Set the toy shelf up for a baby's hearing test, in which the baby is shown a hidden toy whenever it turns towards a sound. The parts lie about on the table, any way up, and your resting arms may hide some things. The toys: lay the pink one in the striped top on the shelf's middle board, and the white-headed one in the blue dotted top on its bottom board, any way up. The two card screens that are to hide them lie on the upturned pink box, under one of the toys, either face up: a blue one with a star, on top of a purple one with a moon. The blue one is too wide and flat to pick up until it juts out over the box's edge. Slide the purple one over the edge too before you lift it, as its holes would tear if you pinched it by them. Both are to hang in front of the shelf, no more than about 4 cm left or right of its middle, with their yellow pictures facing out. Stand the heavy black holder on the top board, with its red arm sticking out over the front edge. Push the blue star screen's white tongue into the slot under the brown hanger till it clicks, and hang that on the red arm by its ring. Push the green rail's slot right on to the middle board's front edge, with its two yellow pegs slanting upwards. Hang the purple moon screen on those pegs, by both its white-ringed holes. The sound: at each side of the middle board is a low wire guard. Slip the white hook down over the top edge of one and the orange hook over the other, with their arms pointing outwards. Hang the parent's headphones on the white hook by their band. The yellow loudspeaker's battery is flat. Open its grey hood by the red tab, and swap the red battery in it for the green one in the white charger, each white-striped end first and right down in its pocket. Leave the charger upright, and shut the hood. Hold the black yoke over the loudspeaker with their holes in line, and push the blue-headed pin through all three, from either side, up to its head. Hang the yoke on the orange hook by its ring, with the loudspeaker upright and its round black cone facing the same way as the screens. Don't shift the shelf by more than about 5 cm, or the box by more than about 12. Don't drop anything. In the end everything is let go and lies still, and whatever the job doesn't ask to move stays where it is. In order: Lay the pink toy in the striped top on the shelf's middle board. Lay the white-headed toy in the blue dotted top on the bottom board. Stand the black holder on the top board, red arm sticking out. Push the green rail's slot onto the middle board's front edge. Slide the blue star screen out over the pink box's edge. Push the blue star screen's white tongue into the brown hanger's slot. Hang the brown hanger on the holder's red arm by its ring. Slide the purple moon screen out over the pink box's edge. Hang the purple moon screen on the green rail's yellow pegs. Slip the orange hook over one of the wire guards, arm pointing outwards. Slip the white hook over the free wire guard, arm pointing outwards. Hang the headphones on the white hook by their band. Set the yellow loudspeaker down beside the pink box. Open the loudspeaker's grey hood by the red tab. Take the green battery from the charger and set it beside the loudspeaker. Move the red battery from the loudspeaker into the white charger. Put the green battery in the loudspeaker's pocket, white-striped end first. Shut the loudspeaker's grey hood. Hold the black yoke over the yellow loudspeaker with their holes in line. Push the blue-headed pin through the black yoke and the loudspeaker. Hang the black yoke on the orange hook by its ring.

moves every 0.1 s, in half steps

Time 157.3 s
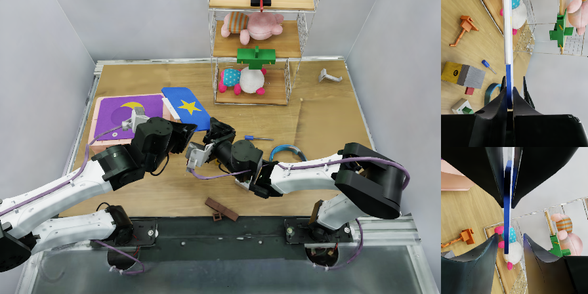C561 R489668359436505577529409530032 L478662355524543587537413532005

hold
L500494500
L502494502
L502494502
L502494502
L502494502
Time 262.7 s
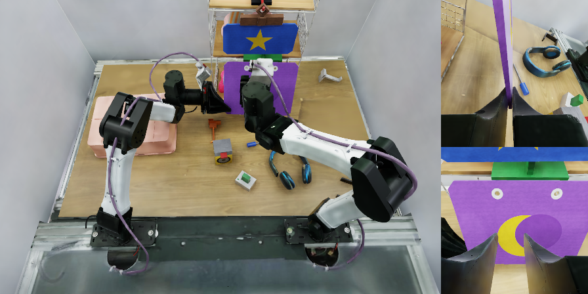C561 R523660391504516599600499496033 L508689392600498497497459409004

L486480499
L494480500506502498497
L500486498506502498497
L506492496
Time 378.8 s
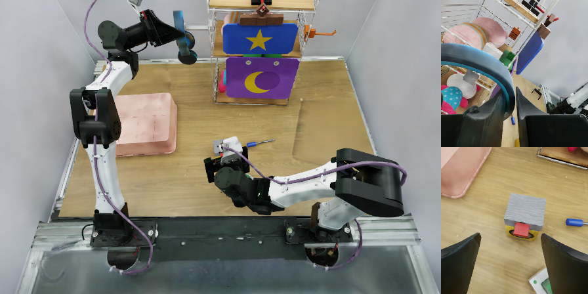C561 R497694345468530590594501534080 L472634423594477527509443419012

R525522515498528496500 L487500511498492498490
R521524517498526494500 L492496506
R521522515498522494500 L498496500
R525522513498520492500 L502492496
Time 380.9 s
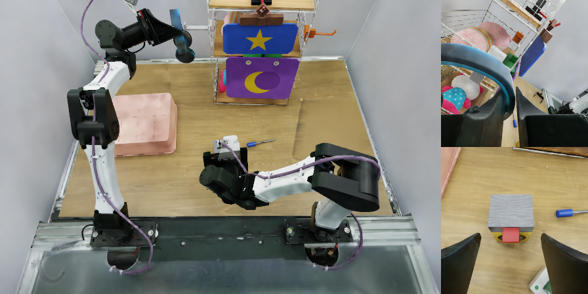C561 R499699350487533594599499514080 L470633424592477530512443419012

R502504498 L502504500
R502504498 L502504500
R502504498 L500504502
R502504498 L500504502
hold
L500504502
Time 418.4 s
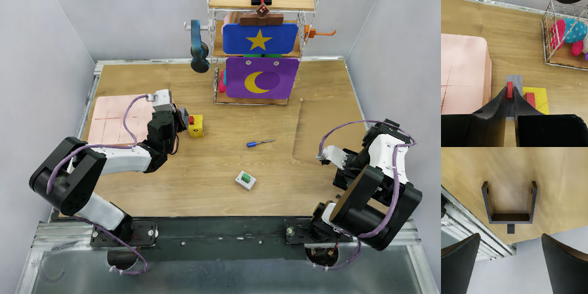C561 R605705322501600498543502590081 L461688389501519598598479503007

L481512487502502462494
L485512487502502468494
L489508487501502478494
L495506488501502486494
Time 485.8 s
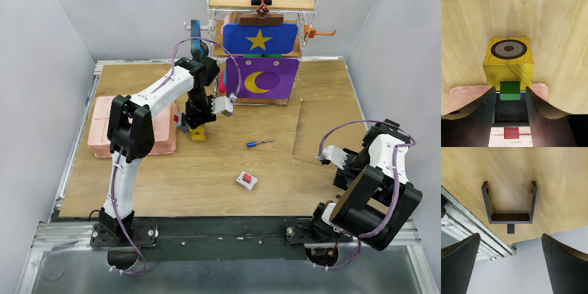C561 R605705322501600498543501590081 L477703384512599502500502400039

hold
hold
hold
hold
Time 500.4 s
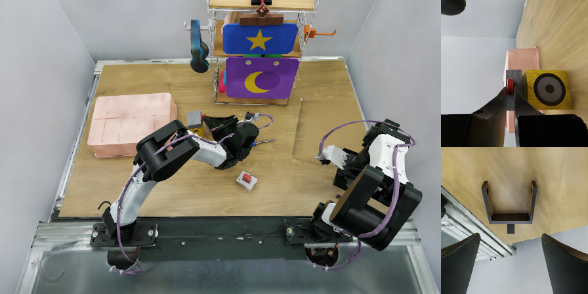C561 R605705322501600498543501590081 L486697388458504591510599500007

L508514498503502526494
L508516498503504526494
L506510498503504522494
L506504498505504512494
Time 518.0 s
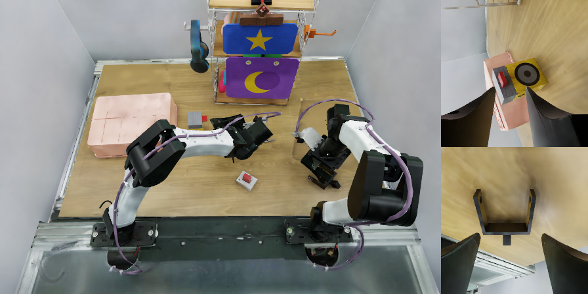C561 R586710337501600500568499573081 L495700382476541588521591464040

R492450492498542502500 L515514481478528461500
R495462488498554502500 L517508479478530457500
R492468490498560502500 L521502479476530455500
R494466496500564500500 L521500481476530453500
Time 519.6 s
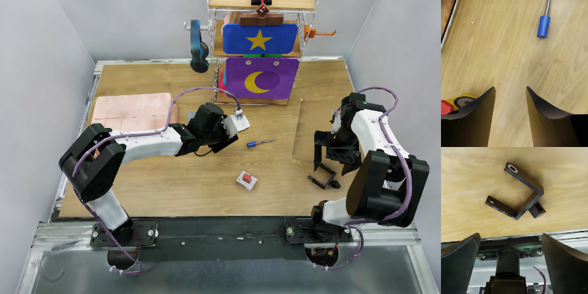C561 R583700337498600499597502478081 L505702369560563550542528414040

R492474508504566500500 L574522492477536445500
R492474510504566500500 L579526490475536445500
R494476508502566500500 L581524488477536445500
R492478506502566498500 L563512489484528455500
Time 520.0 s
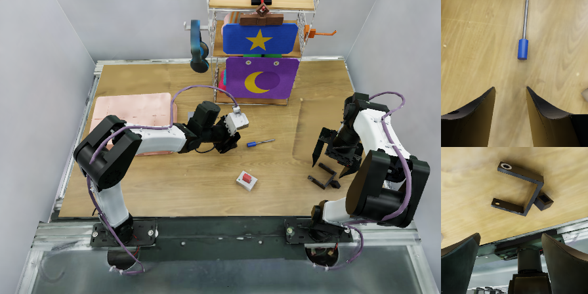C561 R582700337496600499587503452081 L514708369577555533535508407040

R492478506502566498500 L544496492492520468500
R492480504502566498500 L528480497499514476500
R494482502502566498500 L520478503503510482500
R494482502502566498500 L514484505505506486500
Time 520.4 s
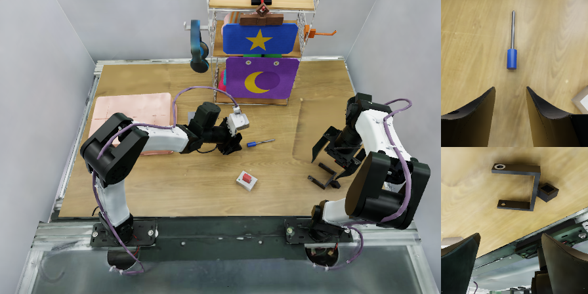C561 R581699338496600499573502432081 L517708367582550527530502405040

R494484502500566498500 L510488506505504488500
R494486500500566498500 L508490506504504490500
R494486500500566498500 L504496504502502494500
R496488498500566498500 L500504500
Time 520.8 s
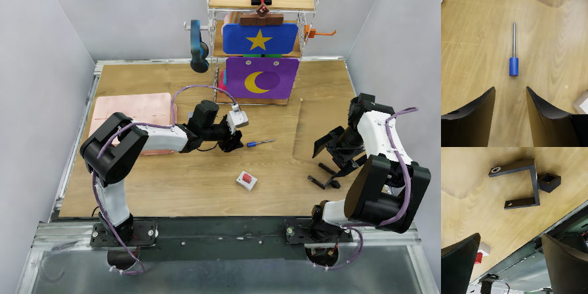C561 R581698340497600502549503413081 L519705368585544527529503404040

R496490496500566498500 L498510498
R496494492498566500500 L496510496
R496496490496566500500 L496510496
R496498490496566500500 L496508496
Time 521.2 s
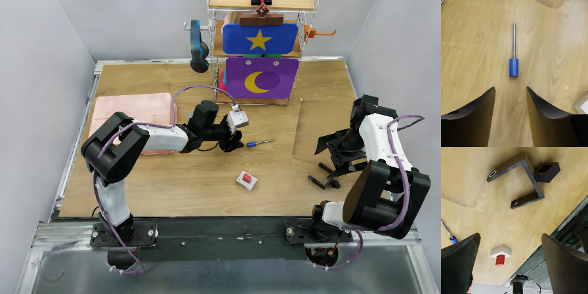C561 R581697341497600503523504403081 L519706369586544527529503404040

R496498490496566500500 L496508496
R499500488496566500500 L496508496
R501500488496566500500 L496508496
R503502488496566500500 L496506496
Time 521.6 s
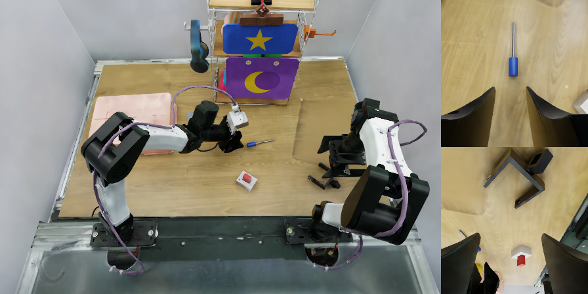C561 R582697341497600504495504400081 L519706368586544527528502404040

R503502488496566500500 L498504498
R503504486496566500500
R505504486496568500500
R507504484496568500500
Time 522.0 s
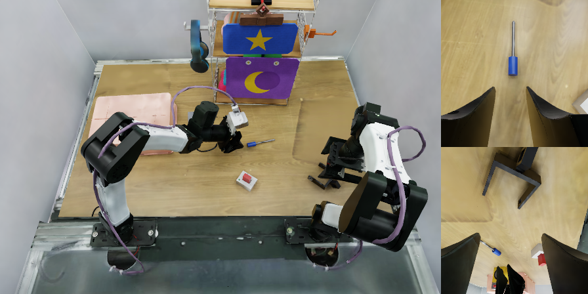C561 R583698340498600505467504406081 L519706368585545526528502404040

R509504486496568500500
R513508485496566500500
R515510483496566500500
R527518477496550500500
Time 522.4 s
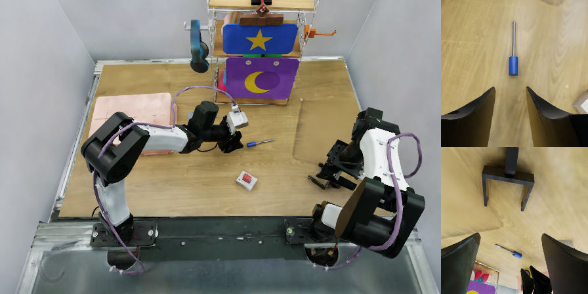C561 R585700338498600505442503418081 L519706368585545527529502404040

R533520476496534500500
R537522478498520498500
R533518484498508496500
R527516487
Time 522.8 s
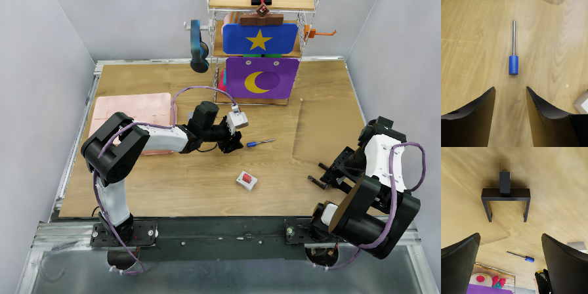C561 R589702335498600504432501427081 L518707368585545527529502404040

R523514489
R521516487
R519516487
R517514487
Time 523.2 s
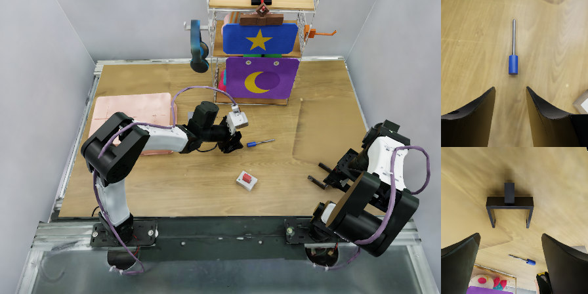C561 R592704334498600504432502427081 L518707368585545527529502404040

R517514489
R512512491
R508508492
R504506494
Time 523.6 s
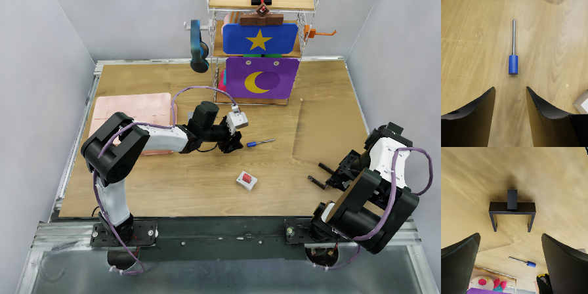C561 R594705334498600504432502426081 L518707368585545527529502404040

R502504492
R500504492
R500504492
R500504492
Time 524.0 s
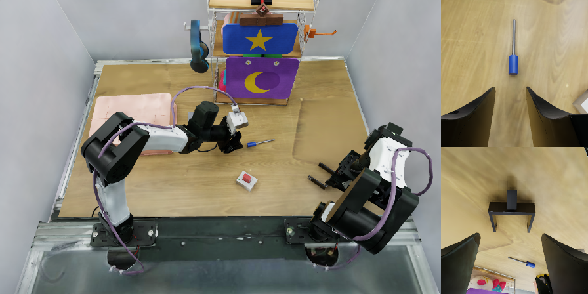C561 R594705333498600504433502426081 L518707368585545527529502404040

R502504494
R502502496
R504500498
R504500498
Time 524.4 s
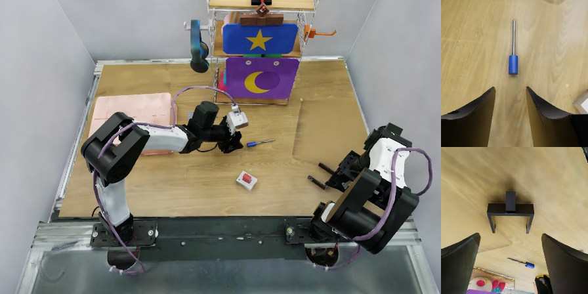C561 R594705333498600504433501426081 L518707368585545527529502404040

hold
hold
hold
hold
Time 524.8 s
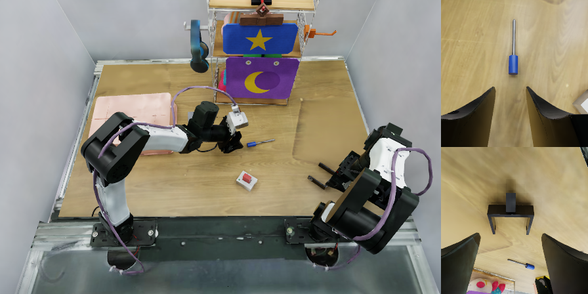C561 R594705333499600503433502426081 L518707368585545527529502404040

R498512504
R496524506500502500500
R492536508
R492542510498506500500
R493540514
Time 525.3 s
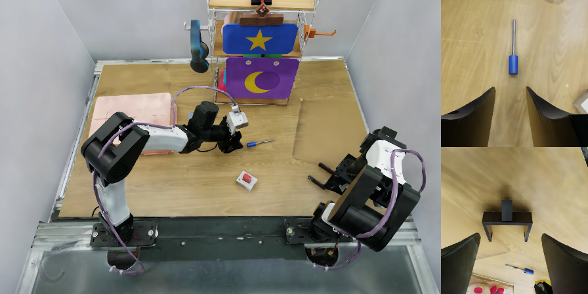C561 R593710332498600501433500425081 L518707368585545527529502404040

R497538516502506498500
R499526514502506498500
R499522514502506498500
R499518514
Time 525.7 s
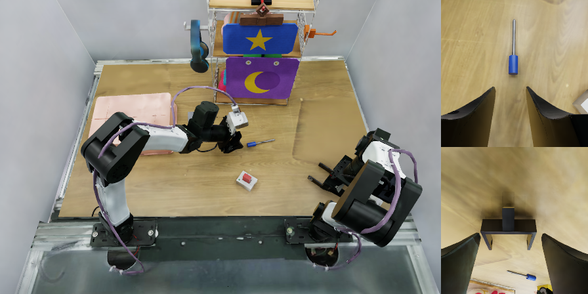C561 R593715334499600502433501426081 L518707368585545527529502404040

R497522512
R496522510
R496522508
R496520510
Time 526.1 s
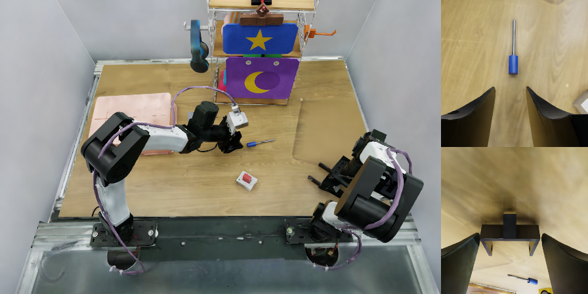C561 R592718334499600502432501426081 L518707368585545527529502404040

R496518508
R496512508
R498506506
R498502504
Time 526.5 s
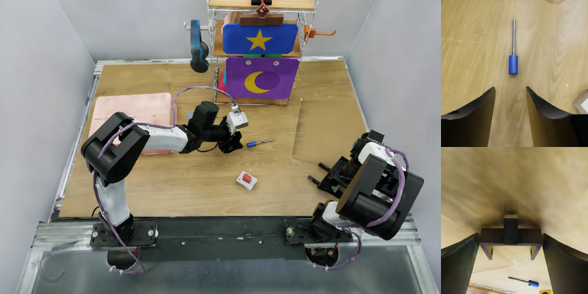C561 R592719335500600503432502426081 L518707368585545527529502404040

R496502502
R496502502
R496502502
hold
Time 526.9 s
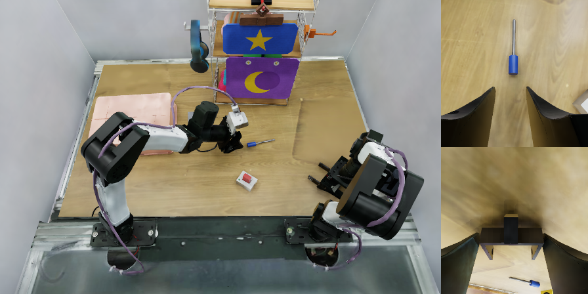C561 R592719335500600503432502427081 L518707368585545527529502404040

hold
hold
R500500498500500500460
R500500498500500500460
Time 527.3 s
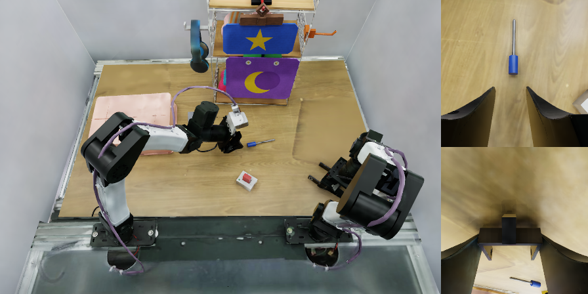C561 R592719335500600502431501428071 L518707368585545527529502404040

R500500500500498500460
R500500500500500500460
R500500500500500500460
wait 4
R502480502502498500490
R504464506504498498490
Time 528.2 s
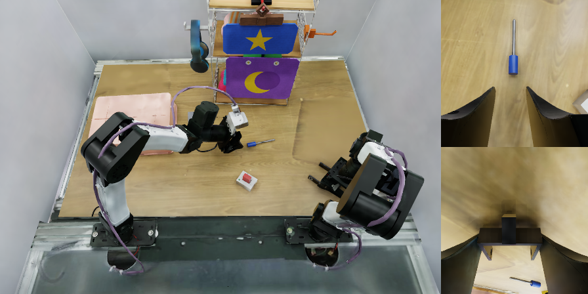C561 R592719335499600502431501428071 L518707368585545527529502404040

R504452508506500498490
R506444508
R506444508504500498490
R502450504
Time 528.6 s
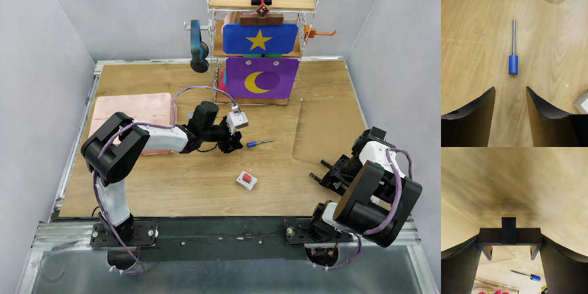C561 R592715336500600504431503428071 L518707368585545527529502404040

R500456500
R500458500
R502460500500500500490
R502458502
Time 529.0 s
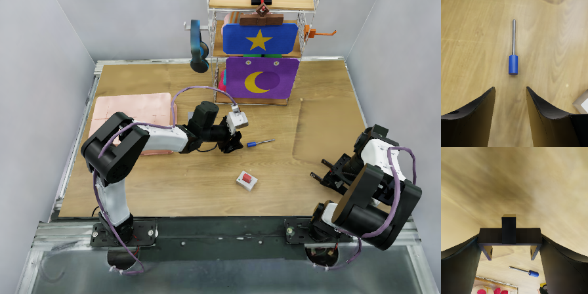C561 R591711335499600502431501428071 L518707368585545527529502404040

R504462502
R504468502
R504474504
R504476504
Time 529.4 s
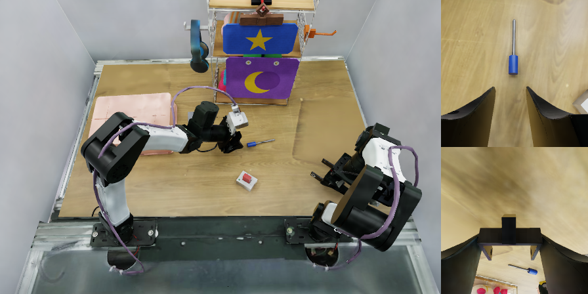C561 R591710334499600501431500428071 L518707368585545527529502404040

R506476506
R508476508
R508480508
R504488504
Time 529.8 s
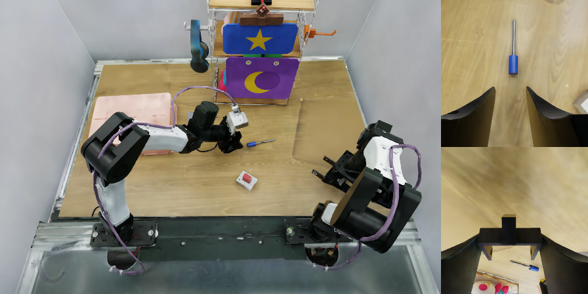C561 R592707335500600503431502428071 L518707368585545527529502404040

hold
hold
hold
hold
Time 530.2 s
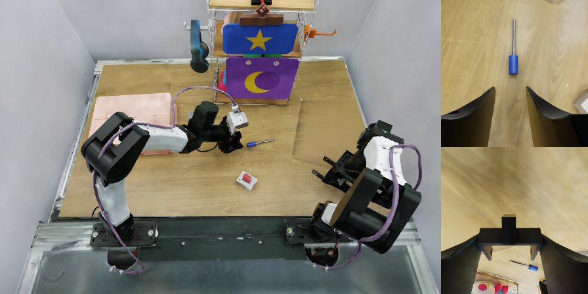C561 R592707335500600502431502428071 L518707368585545527529502404040

hold
L514510501500502498500
L528520499500506498500
L538528504
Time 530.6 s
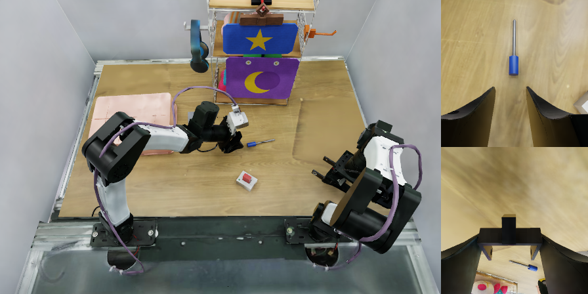C561 R592707335500600502431502427071 L519708369585545527529502404040

L542534506
L534526504
L530518505
L528512509
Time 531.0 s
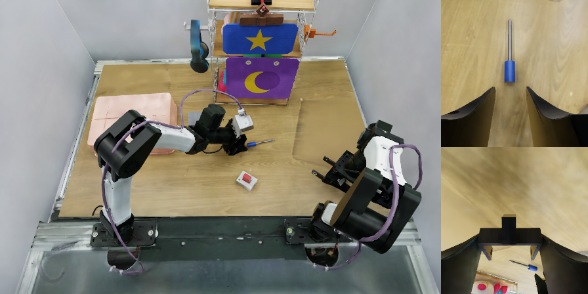C561 R592707335500600502431502427071 L523712368585546524527501404040

L529512511
L524514509
L520514507
L518514509
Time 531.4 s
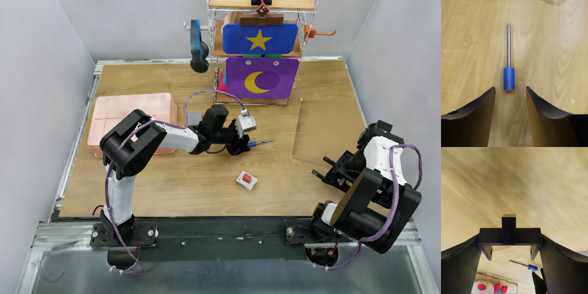C561 R592707335500600502431502427071 L526713369586545524526501403040

L519514511
L521518511
L518516509
L514512509
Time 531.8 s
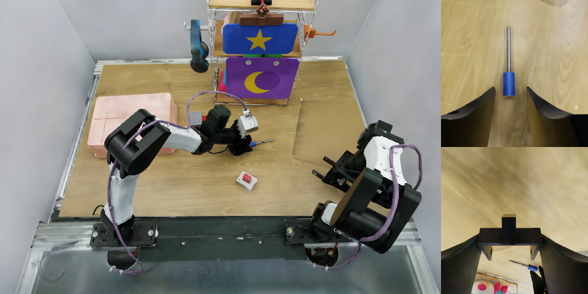C561 R592707335500600502431502427071 L528715369586545524526501403040

L510508508
L510504508
L508506508
L508508506
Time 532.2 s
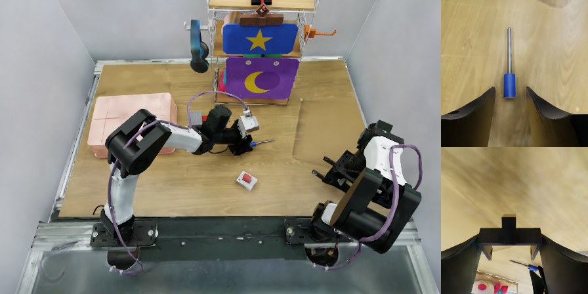C561 R592707335500600503431502427071 L528715370586545524526501404040

L506508504
L504504502
hold
L500496502
